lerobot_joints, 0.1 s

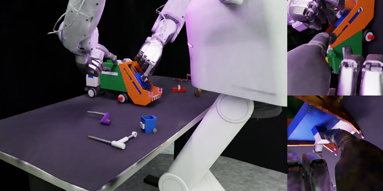R joints 124 -10 -60 103 -127 -22 -5, 385 4 115, 37 3 -93, 3 -100 -2, 9, tips -35 -86 194, -32 -102 193, -18 -75 99, 1 -78 91, 19 -87 80. L joints 120 -50 -57 89 -21 22 7, 433 157 183, -39 -81 -44, 74 1 -67, 27, tips -43 78 196, -41 112 197, -17 75 101, 3 76 93, 21 82 84. Camera -227 922 338, 54 -80 -26, -83 -56 0
{"right_j1.pos": 124.1, "right_j2.pos": -10.2, "right_j3.pos": -59.5, "right_j4.pos": 102.9, "right_j5.pos": -127.5, "right_j6.pos": -21.5, "right_j7.pos": -4.7, "right_grip.pos": 10, "right_thumb_x.pos": -35.0, "right_thumb_y.pos": -86.3, "right_thumb_z.pos": 194.2, "right_index_x.pos": -32.5, "right_index_y.pos": -101.6, "right_index_z.pos": 193.2, "right_middle_x.pos": -17.5, "right_middle_y.pos": -74.8, "right_middle_z.pos": 99.2, "right_ring_x.pos": 1.1, "right_ring_y.pos": -78.5, "right_ring_z.pos": 90.6, "right_little_x.pos": 19.3, "right_little_y.pos": -86.8, "right_little_z.pos": 80.1, "left_j1.pos": 120.4, "left_j2.pos": -50.4, "left_j3.pos": -56.9, "left_j4.pos": 89.1, "left_j5.pos": -20.9, "left_j6.pos": 22.1, "left_j7.pos": 6.6, "left_grip.pos": 28, "left_thumb_x.pos": -43.3, "left_thumb_y.pos": 78.0, "left_thumb_z.pos": 196.5, "left_index_x.pos": -41.4, "left_index_y.pos": 112.2, "left_index_z.pos": 196.6, "left_middle_x.pos": -16.6, "left_middle_y.pos": 74.7, "left_middle_z.pos": 100.7, "left_ring_x.pos": 2.8, "left_ring_y.pos": 75.6, "left_ring_z.pos": 92.7, "left_little_x.pos": 20.6, "left_little_y.pos": 82.5, "left_little_z.pos": 84.1}

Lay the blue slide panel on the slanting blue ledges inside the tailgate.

{"right_j1.pos": 123.4, "right_j2.pos": -10.0, "right_j3.pos": -59.5, "right_j4.pos": 102.1, "right_j5.pos": -126.9, "right_j6.pos": -22.0, "right_j7.pos": -3.7, "right_grip.pos": 0, "right_thumb_x.pos": -35.0, "right_thumb_y.pos": -86.2, "right_thumb_z.pos": 194.2, "right_index_x.pos": -32.4, "right_index_y.pos": -101.4, "right_index_z.pos": 193.1, "right_middle_x.pos": -17.5, "right_middle_y.pos": -74.8, "right_middle_z.pos": 99.2, "right_ring_x.pos": 1.1, "right_ring_y.pos": -78.4, "right_ring_z.pos": 90.7, "right_little_x.pos": 19.3, "right_little_y.pos": -86.8, "right_little_z.pos": 80.0, "left_j1.pos": 120.4, "left_j2.pos": -50.4, "left_j3.pos": -56.9, "left_j4.pos": 89.1, "left_j5.pos": -20.9, "left_j6.pos": 22.1, "left_j7.pos": 6.6, "left_grip.pos": 30, "left_thumb_x.pos": -43.3, "left_thumb_y.pos": 78.3, "left_thumb_z.pos": 196.4, "left_index_x.pos": -41.2, "left_index_y.pos": 111.8, "left_index_z.pos": 196.4, "left_middle_x.pos": -16.6, "left_middle_y.pos": 74.7, "left_middle_z.pos": 100.7, "left_ring_x.pos": 2.8, "left_ring_y.pos": 75.5, "left_ring_z.pos": 92.7, "left_little_x.pos": 20.6, "left_little_y.pos": 82.5, "left_little_z.pos": 84.1}
